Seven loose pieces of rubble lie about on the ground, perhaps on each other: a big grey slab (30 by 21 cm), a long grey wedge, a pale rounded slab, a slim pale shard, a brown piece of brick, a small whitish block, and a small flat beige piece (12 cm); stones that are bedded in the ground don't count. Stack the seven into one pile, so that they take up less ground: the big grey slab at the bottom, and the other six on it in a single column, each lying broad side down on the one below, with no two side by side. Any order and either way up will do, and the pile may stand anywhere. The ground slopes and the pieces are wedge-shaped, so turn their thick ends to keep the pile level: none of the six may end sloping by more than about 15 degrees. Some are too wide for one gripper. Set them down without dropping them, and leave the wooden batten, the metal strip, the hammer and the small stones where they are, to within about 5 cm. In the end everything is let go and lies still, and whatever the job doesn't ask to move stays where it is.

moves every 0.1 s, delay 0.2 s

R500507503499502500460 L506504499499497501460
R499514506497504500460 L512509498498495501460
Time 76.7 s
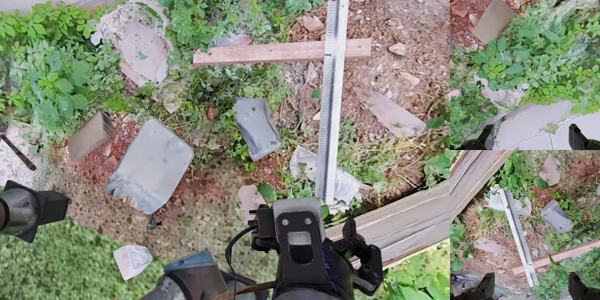C580 R516610232515589543406499535088 L310609307516588544406499535087

R499531514494508500460 L527519495497488502460
R498546521490512501490 L539529492495483503490
R498565530486517502460 L557541489492475504460
R497581538483521503460 L570551486490469505460
R495593543481524504460 L581558484489464505460
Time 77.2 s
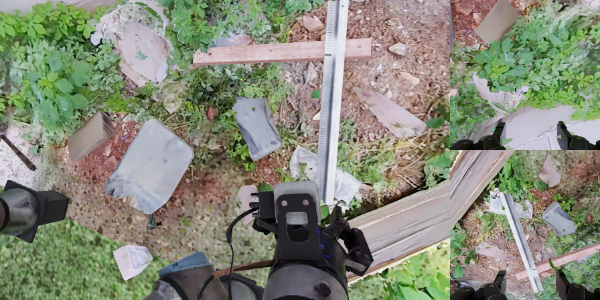C580 R516618235517592536409501542047 L317614306510590543403499525049

R494601547479526504460 L587563482488461505460
R493605548479527505460 L591564480487460504460
R493607549479528506469 L593565480487459503467
R492608549479528508485 L594566479486458502482
R492607549479528509492 L595567479486458501492
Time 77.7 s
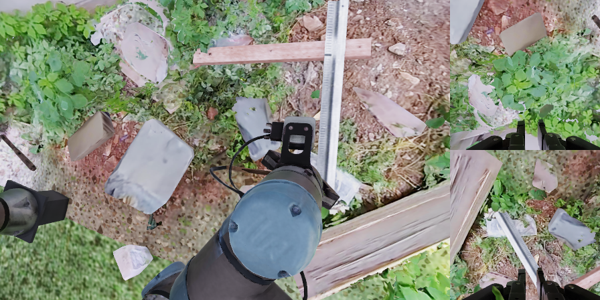C580 R515646248518598511423507563008 L342632301491595530401495487008

R492607550480528511495 L595568479486458499494
R492608550481528512500 L596568479486458498500
R492608550481528513500 L597568479486458496500
R492608549482528514500 L597568480486458495500
R492608549483528515500 L597568480486458494500
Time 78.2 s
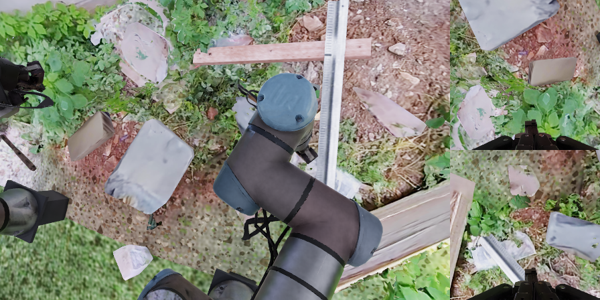C580 R513678263507599487443514581000 L371652295483598510416491447000

R492607549484528516500 L598568480487458493500
R492599545486526516500 L598568480488458492500
R493590541488524515500 L598567480488458491500
R494572533491519512500 L598567481489458490500
R496557525493515510500 L598567481490459489500
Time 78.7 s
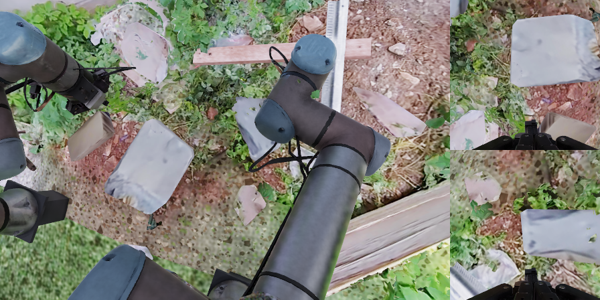C580 R511709278485595472464521591000 L400672289490599490446486417000

R497538517496510506500 L598567481492459488500
R499523510497506504500 L598567481493459487500
R499512505498503502500 L598567481494458486500
R500506503 L598567482495458486500
R500503501 L597567482496459485500
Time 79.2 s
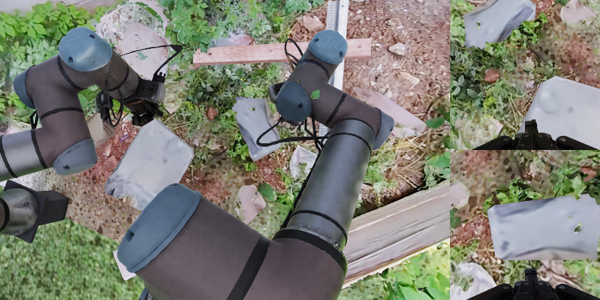C580 R510723284474591469474524594000 L429692284509598481483483403000

L596566482497459485500
L588561483498462486500
L580555485499466487500
L564544488500473490500
L551535491500479492500
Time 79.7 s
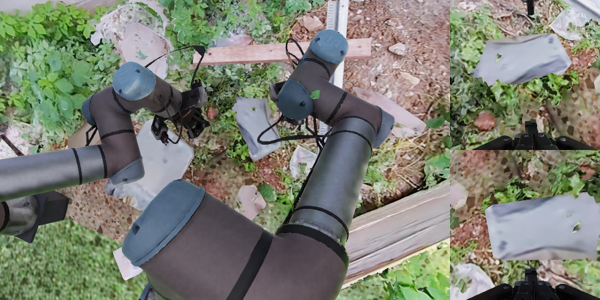C580 R510723284473591469474525593000 L457712279531594487522480405000

L534523494500486495500
L521514496500491497500
L511508498500495498500
L506504499
L503502500
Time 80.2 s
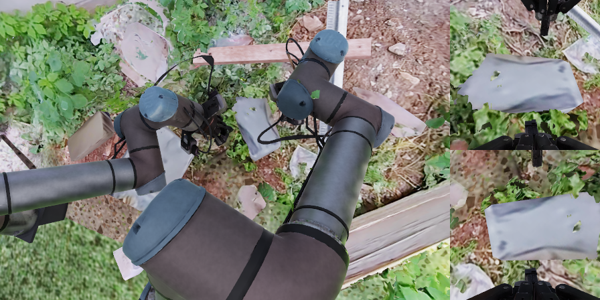C580 R510723284473591469474525593000 L469720277538592493537478410000

L502501500
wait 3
R499507501503500501500 L501507500502500501500
R498514501505501502500 L502514500505500502500
R496530500509501504500 L504529500508500504500
R493544499511501505500 L506542500511500505500
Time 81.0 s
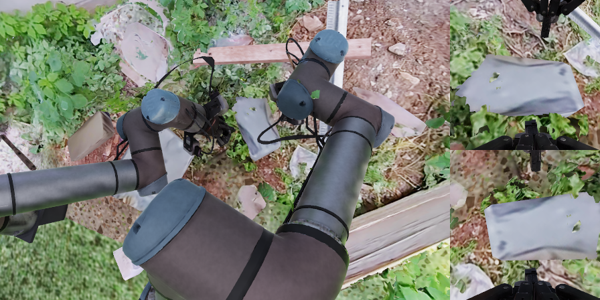C580 R509724285473591470474523594000 L470721277539592494538478410000

R492547498509500504500 L507546500509500504500
R491546497507500503500 L507545500507500503500
R490535497504500502500 L508534501504500502500
R489524496 L510524501
R490514497 L508515501
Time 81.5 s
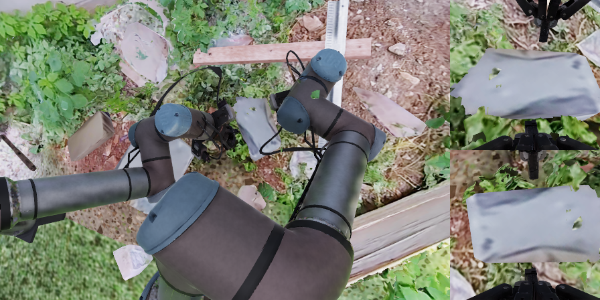C580 R507736284469593478474514596000 L472733277535594502539488409000

R492508498 L506508501
R494504499 L504504501
R496502499 L503502501
R500500500 L500500500
R500500500
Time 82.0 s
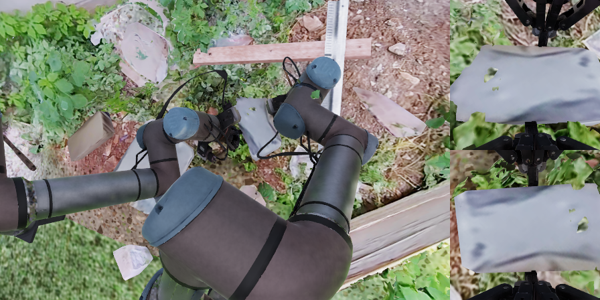C580 R505740284469593479474513596000 L474737277535594503539489409000

L495499499
L490499498
R502500500 L489499497
R503500501 L488497497
R506499501 L490495498
R508497501 L490493498
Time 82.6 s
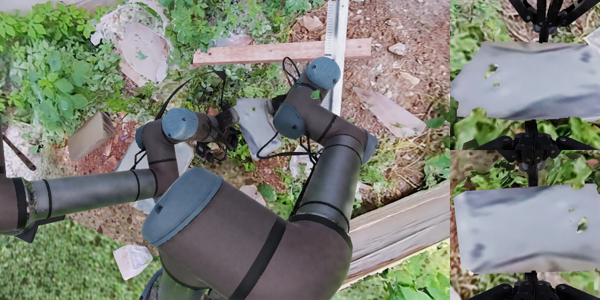C580 R505740284469593479474513596000 L472737277534594503539489409000

R508496501 L492493499
R508496501 L493493499
R506497501 L495494499
R504498501 L497495499
R503498501 L498496500
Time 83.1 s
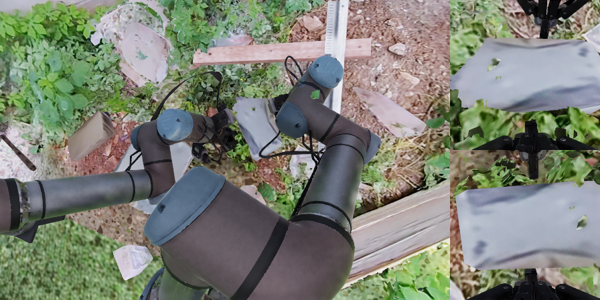C580 R507739284468592479474513596000 L469736276534594503539489409000

R502499501 L499497500
R502499500 L499498500
hold
hold
R502501500 L506500502
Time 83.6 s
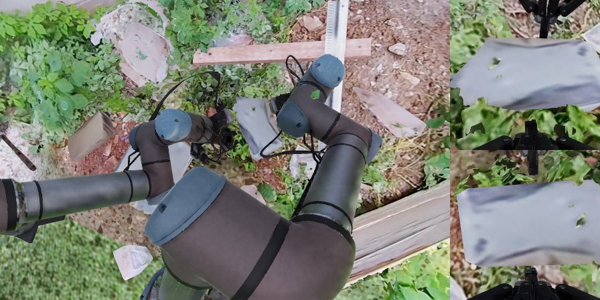C580 R507739284468592479474513596000 L469735276534594503539489409000

R502502499 L512502503
R499503499 L515503504
R495504498 L516507504
R494504498 L512507504
R494503498 L508505503
R495502498 L505504502
R497501499 L502503502
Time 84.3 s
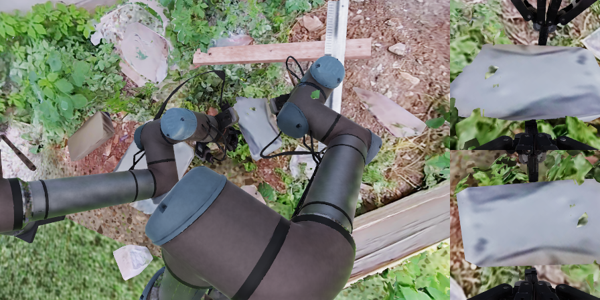C580 R507739284469593479474513596000 L473736277535594503539489409000

R498500499 L501503501
R498500500 L501502501
L501502501
L500502501
hold
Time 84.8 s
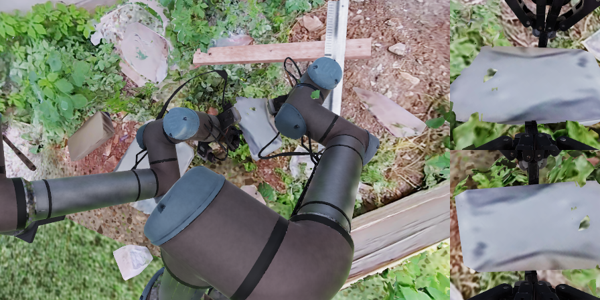C580 R506740283468592479474513596000 L474736277535594503539489409000

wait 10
L500501501
hold
R499500499 L501501501
L501501501
L501501501
R500500500 L500500500
hold
hold
hold
R502500500 L498500500
R503500501 L496500499
R505499501 L494498499
R507498501 L493496499
R507498501 L494494499
R507498500 L494493499
R505498500 L496495499
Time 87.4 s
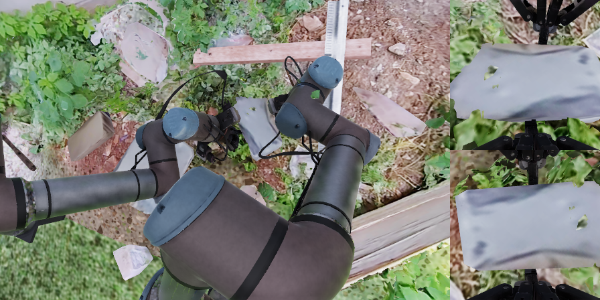C580 R507739284469593479474513596000 L473736277534594503539489409000

R503499500 L497496499
L499497500
L499497500
L500498500
L500498500
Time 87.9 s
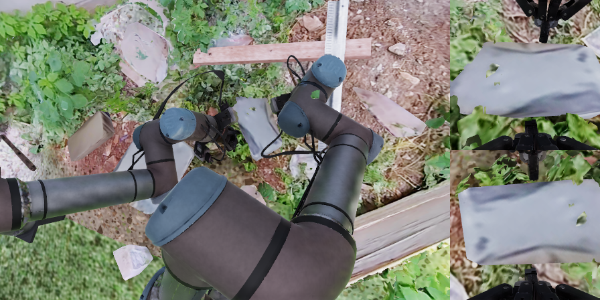C580 R508738284469593479474513596000 L472735277534594503539489409000

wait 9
R499503499 L500503500
R498505499 L501505501
R496506498 L503506501
R493505498 L505507501
R493504498 L505507501
R494502499 L504505501
R496501499 L503504501
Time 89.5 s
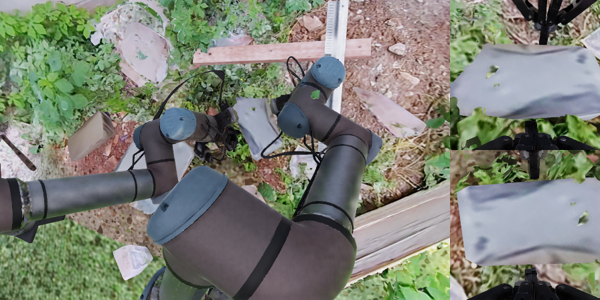C580 R507740284469593479474513596000 L472735277535594503539489409000

R497500500 L502504501
R497500500 L502503501
R498500500 L501503501
L501503501
L500503500
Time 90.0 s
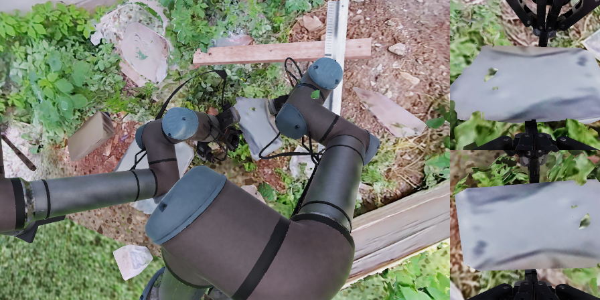C580 R506740283469593479474513596000 L473736277535594503539489408000

L500503500
L499503500
L499503500
L499503500
L499503500
L499503500
L499503500
L500503500
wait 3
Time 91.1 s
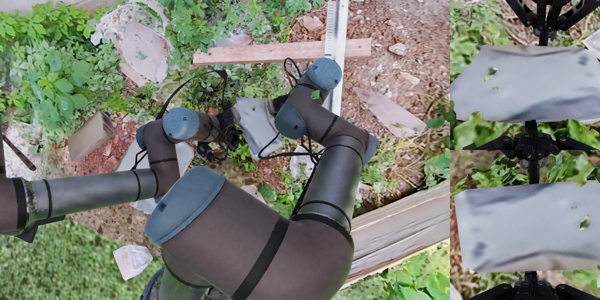C580 R506740283469593479474513596000 L473737277534594503539489408000

hold
R499500500
hold
L501499501
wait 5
R499500500 L500500500
L501500500
hold
R499500500
hold
hold
hold
hold
R499499500 L501500500
R498499499 L502500500
R497497499 L502498500
R497496499 L502497500
R497493499 L502492500
R497490499 L503488500
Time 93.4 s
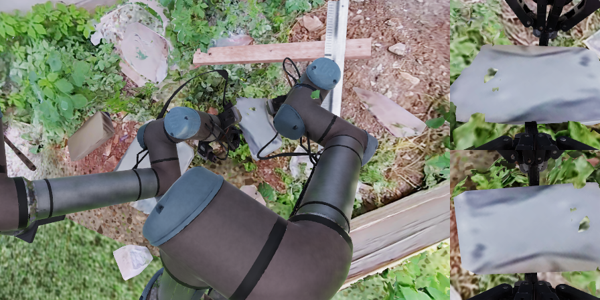C580 R505740283469593479474513596000 L474737277534594503539489409000

R497485499 L503482500
R497482499 L504477500
R497481499 L504475500
R496480499 L504474500
R496483499 L504477500
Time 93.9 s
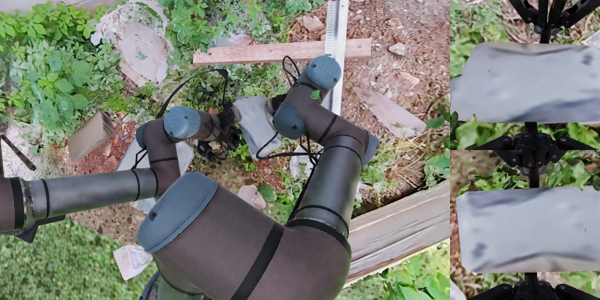C580 R505736284469593479474513596000 L474734277533594503539489409000

R496485499 L504479500
R496490499 L504484500
R496494499 L504487500
R496497498 L504490500
R496499498 L504492500
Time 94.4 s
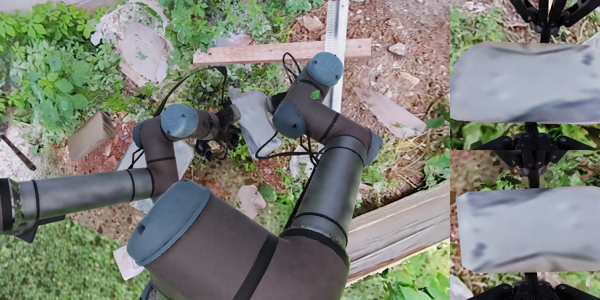C580 R505731284469593479474513596000 L474730277533594503539489409000

R496499498 L504492500
R496500498 L504493500
R496500498 L504493500
R496500498 L504493500
R496501498 L504493500
R496501498 L504493500
R496501498 L504493500
R496501499 L504493500
R496501499 L504493500
R496501499 L504493500
R494495498 L502487500
R492489498 L500481499
R483477495499498501500 L491469496
R474467493500498502500 L482460493501499499500
R455461489500496502500 L464453487501497499500
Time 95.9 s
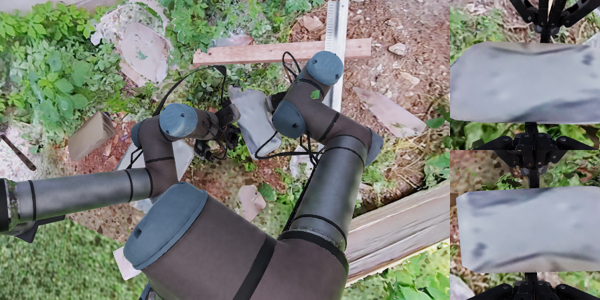C580 R505729283469593479474513596000 L473728277533594503539489409000

R439457485501495503500 L449449481502495500500
R423460482501493504500 L433452476502493501500
R413464480502492504500 L423455473502492501500
R405470478502491505500 L416461470503491502500
R401475477502490505500 L412466469503490502500
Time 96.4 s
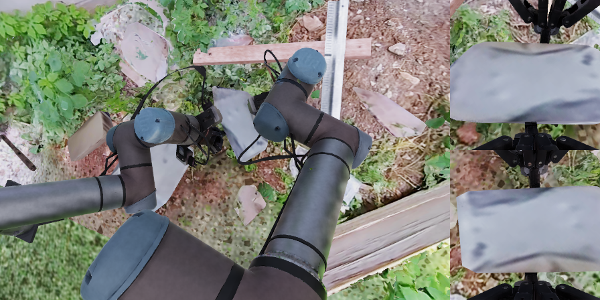C580 R490717280469593479469511594000 L458715272531595505543491410000

R398481476502490505500 L410472468503490502500
R397485476502489505500 L409476468503490502500
R396489475502490505500 L408481469503490502500
R396493475501490505500 L407485469503490502500
R397498474501491505500 L408491470502491502500
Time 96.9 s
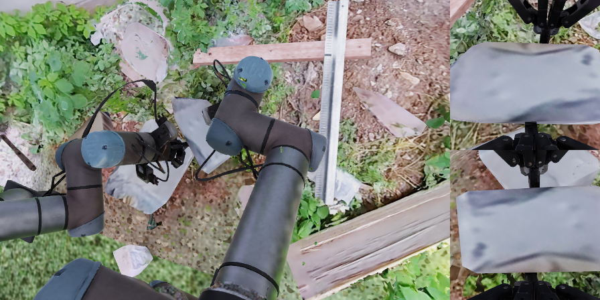C580 R460711274467592478459507591000 L430707263526596511552495415000

R398502474501492505500 L408496471502492502500
R408507476501494504500 L417502474502494501500
R417511477500496503500 L426507478501496500500
R436514481 L444510484
R452516485 L459513489
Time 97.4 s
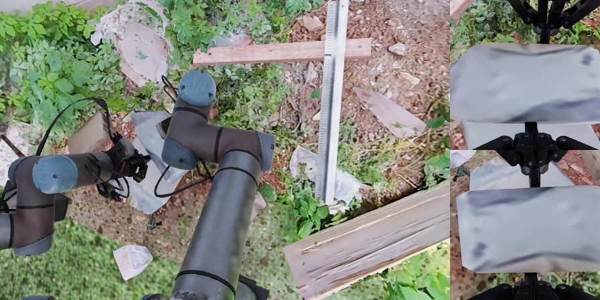C580 R432711267466591477452504587000 L403707254522596515559499419000

R468514489 L475509493
R480510492 L487505497
R488507495 L495501499
R493504496
R495503497 L502498501
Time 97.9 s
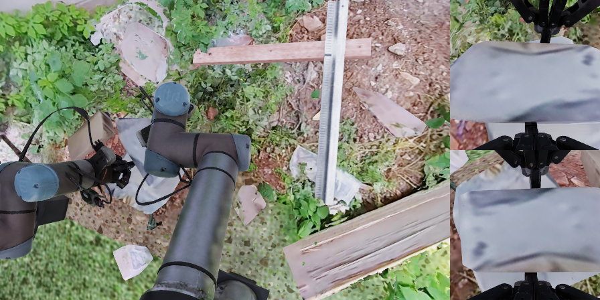C580 R421714265465591477451504587000 L392710250522597515560499420000

R496502497 L503497501
R496502497 L503497501
R496501497 L503497501
R497501497 L503497501
R497501497 L504497501
R497501497 L504497501
R497501497 L504497501
R497501497 L504497501
R497501497 L504497501
R497501497 L504497501
R497501497 L504497501
R497504498 L503500501
R497508498500499501500 L503503501502499498500
R498510498 L503505501
R498512498 L503506500
R499510499 L501505500
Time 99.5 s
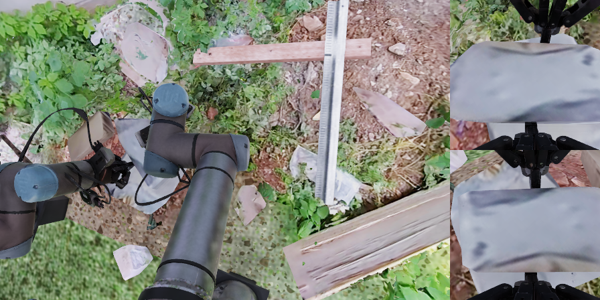C580 R420715264465591477451503587000 L392711250522596515560499420000

R500507499 L500502500
R502505500 L499500499
R504504501 L497498498
R506501502 L495496497
R507498503 L494493497
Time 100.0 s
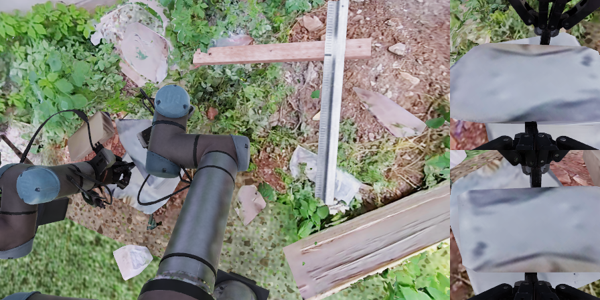C580 R420717264465591477450503586000 L392713250523596516561499420000

R508488504 L493484497
R508478504 L493476497
R507465504 L494464497
R507455504 L494455497
R506454503 L496453498
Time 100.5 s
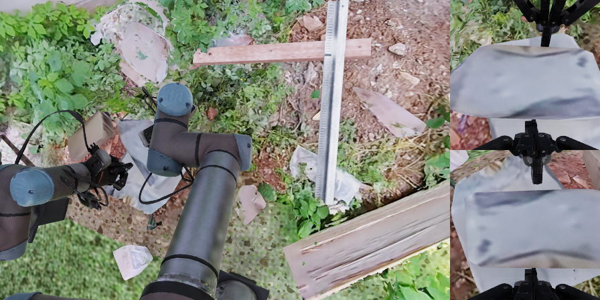C580 R422714265465590476450503586000 L390709249523596517561499420000

R505455503 L497454498
R504467502 L498466499
R503478502 L499477499
R502488501 L499487499
R502494501 L500493500
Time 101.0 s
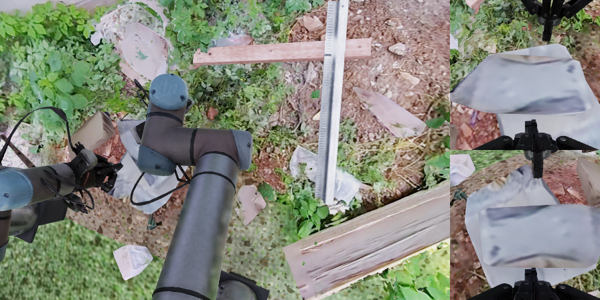C580 R423702265465590476450503586000 L389696249523596517561499420000

R502497501 L500496500
R502498501 L500498500
R502499502
R502499502
hold
